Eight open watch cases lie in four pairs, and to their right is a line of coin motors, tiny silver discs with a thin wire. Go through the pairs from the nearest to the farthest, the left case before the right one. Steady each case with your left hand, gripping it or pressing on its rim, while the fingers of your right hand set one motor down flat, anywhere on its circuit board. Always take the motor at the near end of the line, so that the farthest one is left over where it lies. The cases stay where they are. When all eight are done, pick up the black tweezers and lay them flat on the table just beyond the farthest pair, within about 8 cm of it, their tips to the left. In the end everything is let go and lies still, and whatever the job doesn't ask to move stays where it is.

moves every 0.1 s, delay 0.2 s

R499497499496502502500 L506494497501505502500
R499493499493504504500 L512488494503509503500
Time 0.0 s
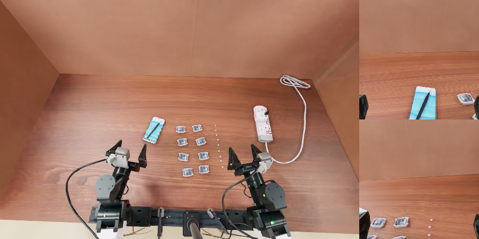C562 R563665310479502598596519520094 L459669315520506598598494480094

R498495499484509509500 L525492490501520506500
R501493500479515512500 L536495487500528509500
R503501502472521515460 L547499484499537511460
R506504504468526517460 L555499481499542512460
R505505505468528519460 L557498480500545513460
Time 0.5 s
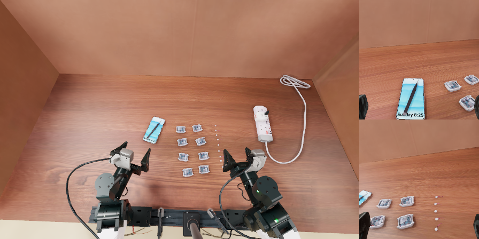C562 R558672309483532593596528508073 L466674312540515590592496460073

R501504505469528521466 L557496479503547513460
R496507505469527522479 L557497479504548512460
R491510505468526523495 L556499480505547511476
R487515505467525523500 L554502482506546510495
R484519504467524523500 L552505484507545509500
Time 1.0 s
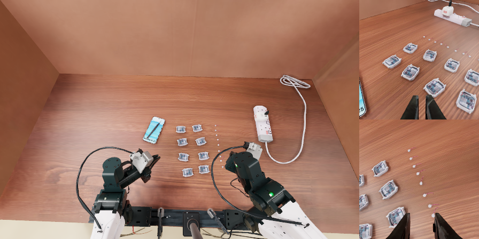C562 R559682308501576565586533461022 L487684303579534551556497417000

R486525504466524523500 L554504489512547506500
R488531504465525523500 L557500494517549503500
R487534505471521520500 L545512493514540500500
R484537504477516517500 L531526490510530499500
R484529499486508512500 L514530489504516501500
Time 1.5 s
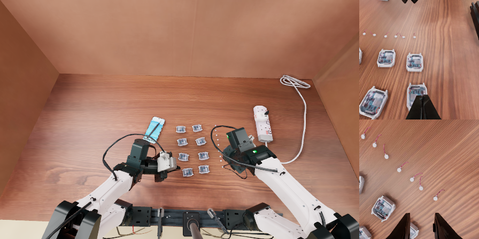C562 R559696308498597523563519424022 L506693296589545502505496400000

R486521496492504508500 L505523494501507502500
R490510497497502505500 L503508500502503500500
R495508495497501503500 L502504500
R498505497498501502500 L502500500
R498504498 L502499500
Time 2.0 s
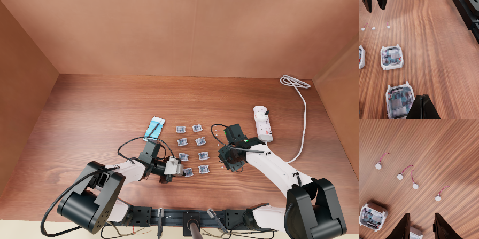C562 R555707307488599507553512416022 L510703292587548487488496401000

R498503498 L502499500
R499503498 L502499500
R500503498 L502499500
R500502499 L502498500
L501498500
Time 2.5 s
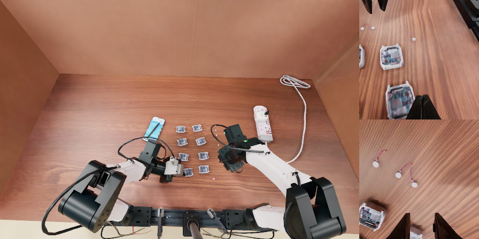C562 R555707306487599506553512416022 L510704292587548487487497401000

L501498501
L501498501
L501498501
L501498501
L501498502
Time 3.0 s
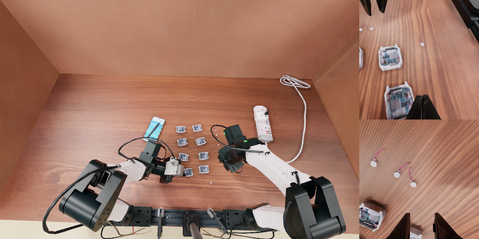C562 R555708306487599506553512416022 L510704292587548487486497401000

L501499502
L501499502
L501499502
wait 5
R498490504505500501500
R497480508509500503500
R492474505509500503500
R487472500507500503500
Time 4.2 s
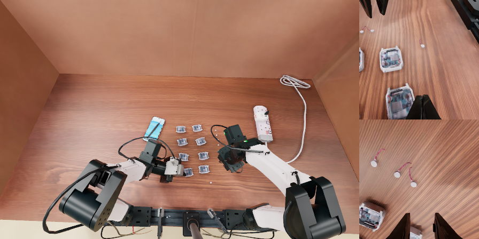C562 R554707307487599507553513416022 L510703292587547487486498401000

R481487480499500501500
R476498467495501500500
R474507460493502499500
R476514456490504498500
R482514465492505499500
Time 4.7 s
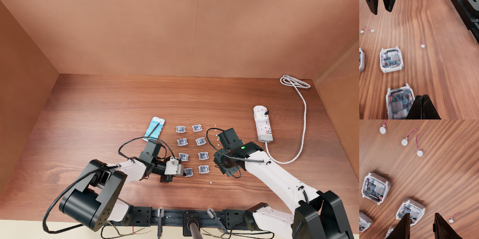C562 R545704299485599507556514418022 L510703292587547487486498401000

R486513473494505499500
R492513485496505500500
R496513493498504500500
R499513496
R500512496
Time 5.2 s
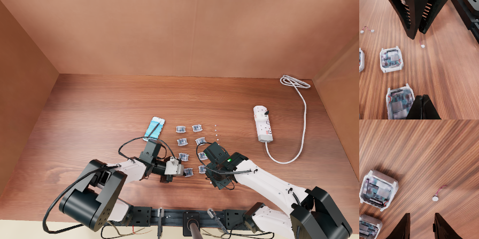C562 R540710289486599500553508416022 L510703292587547487486498401000

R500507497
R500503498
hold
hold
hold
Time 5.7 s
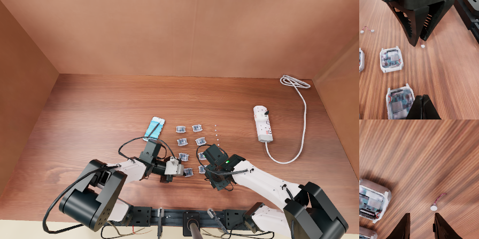C562 R540713288486599500552507415022 L510703292587547487486498401000

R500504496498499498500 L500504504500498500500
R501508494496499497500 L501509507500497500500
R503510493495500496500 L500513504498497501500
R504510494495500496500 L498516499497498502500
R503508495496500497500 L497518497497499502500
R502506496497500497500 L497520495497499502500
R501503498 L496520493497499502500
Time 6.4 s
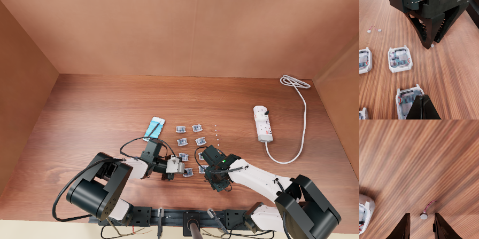C562 R541716286491599494552499415022 L512706295588546489488500401000

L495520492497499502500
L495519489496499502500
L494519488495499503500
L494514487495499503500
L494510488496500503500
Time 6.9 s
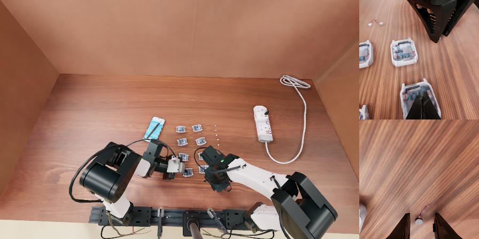C562 R542717285492599492552497415022 L513711297589545490488502401000

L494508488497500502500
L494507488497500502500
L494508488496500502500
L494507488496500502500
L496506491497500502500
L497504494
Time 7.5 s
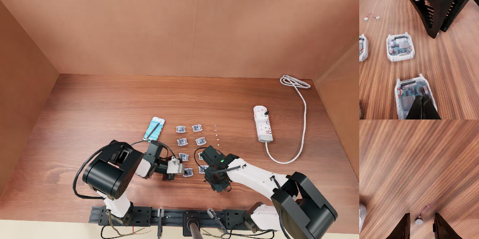C562 R542717285492599492552497415022 L512713296588546490488500401000

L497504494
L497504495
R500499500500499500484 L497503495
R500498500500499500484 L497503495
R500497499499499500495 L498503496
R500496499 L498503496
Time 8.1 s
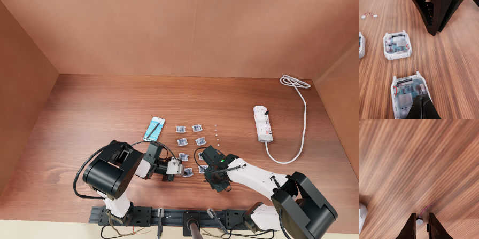C562 R541717285492599492552497415008 L512713295588546489488500401000

R495490505502499501500 L498503496
R492484510504499503500 L498503496
R484476514504499505507 L498503496
R476469518505500506500 L498503496
R460469524503499509500 L498503496
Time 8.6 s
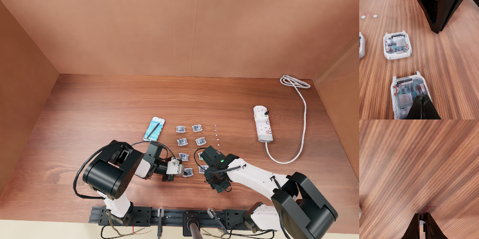C562 R542716285493599491552496415006 L512713295588546489488500401000

R449472526502500510500 L498503496
R441477528500500512500 L498503496
R440482525498500512500 L498503496
R448487522498501511500 L498503496
R456491518499501509500 L498503496
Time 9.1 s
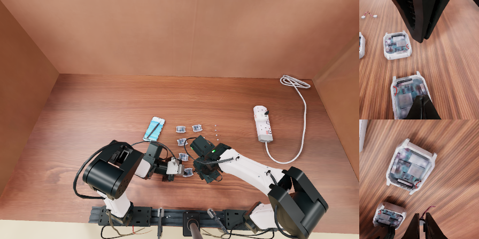C562 R526708294483598493553503416006 L512713295588546489488500401000

R475499509499501506500 L498503496
R488507502498500503500 L498503496
R495508500 L498503496
R497510499 L498503496
R499506499 L498503496
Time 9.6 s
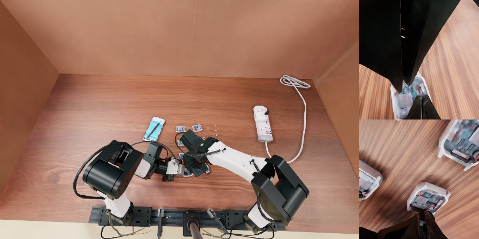C562 R515709299476597491553505415006 L512713295588546489488500401000

R501504498 L498503496
L498503496
L498503496
L498503496
L498503496
L498503496
L498503496
R498503497499500499500 L498503496
R496506496 L498503496
R497509495498500498500 L498503496
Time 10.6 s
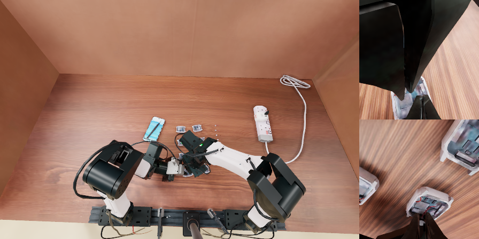C562 R515711298476596490553504415006 L512713295588546489488500401000

R500509495498501497500 L498503496
R502509496498501497500 L498503496
R502508497498501497500 L498503496
R502507498498500497500 L498503496
R501505498 L498503496
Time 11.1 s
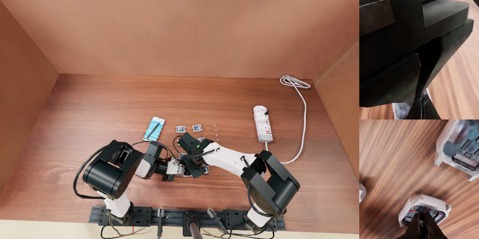C562 R515715297479597486553500415006 L512713295588546489488500401000

R501503499 L498503496
R501503499 L498503497
R501503499 L498503497
R501503499 L498503497
R501503499 L498503497
R501503499 L498503497
R501503499 L498503497
R501502499 L498503497
R499499500500500499514 L498503497
R498495501501500501506 L498503497
R495487505504500503500 L498503497
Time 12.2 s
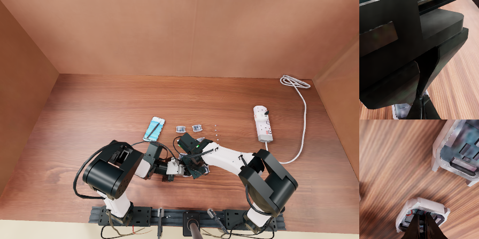C562 R515716296479597485553498415010 L512713295588546489488499401000

R492479507506500506500 L498503497
R492469511509501508500 L498503497
R492461516511502510500 L498503497
R503465517510502507500 L500492502504499499500
R515474516507502503500 L502481507509499497500
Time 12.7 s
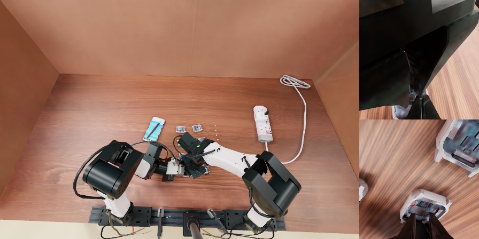C562 R514711298475596490553505415012 L512713295588546489488499401000

R534483520505501498509 L504472511512499496500
R548488523506499496509 L507462520516499494500
R561492527507498494505 L517463521512501495500
R569495529508496492500 L526468521506502497500
R568499529508494491500 L542478521499504500500
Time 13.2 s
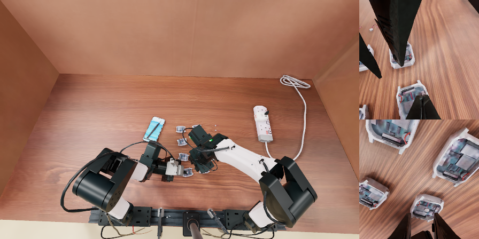C562 R524707303475597493548506413020 L512708296589545493489508401000

R565503526507493490500 L553482523495505501500
R559504521507492489500 L547491520493503502500
R555505518506491488500 L537495518494501501500
R537508511504492491500 L524496517
R521511505503493494500 L517497516
